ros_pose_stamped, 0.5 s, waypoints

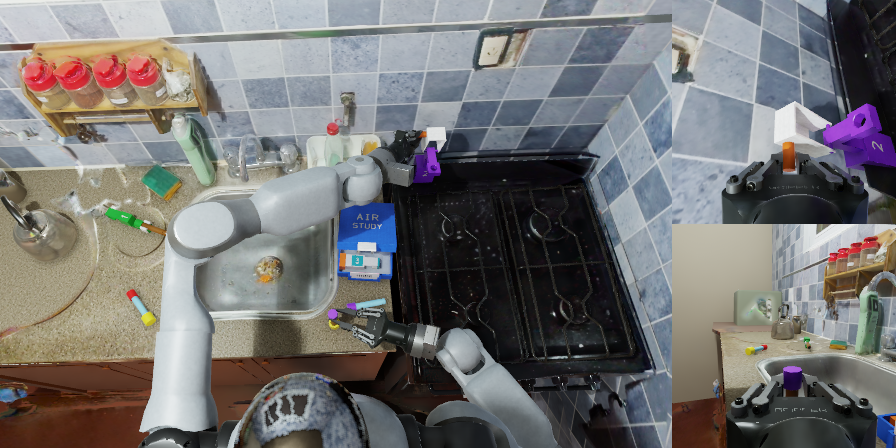R 283 -25 100, 34 94 -6, 94 -34 1, 23. L 715 -260 207, 69 -59 -42, -52 0 -85, 16. Camera 21 -42 1143, 43 1 -90, -3 -100 -2
right_pose: {position: {x: 0.2829, y: -0.0252, z: 0.0998}, orientation: {x: -0.593, y: -0.424, z: -0.563, w: 0.391}}
right_gripper: {position: 0.0225}
left_pose: {position: {x: 0.7155, y: -0.2598, z: 0.2068}, orientation: {x: -0.480, y: 0.693, z: -0.520, w: 0.140}}
left_gripper: {position: 0.0156}

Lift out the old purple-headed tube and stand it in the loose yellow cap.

right_pose: {position: {x: 0.2832, y: -0.0259, z: 0.0982}, orientation: {x: -0.594, y: -0.424, z: -0.561, w: 0.390}}
right_gripper: {position: 0.0423}
left_pose: {position: {x: 0.7153, y: -0.2598, z: 0.2068}, orientation: {x: -0.479, y: 0.693, z: -0.520, w: 0.140}}
left_gripper: {position: 0.0000}
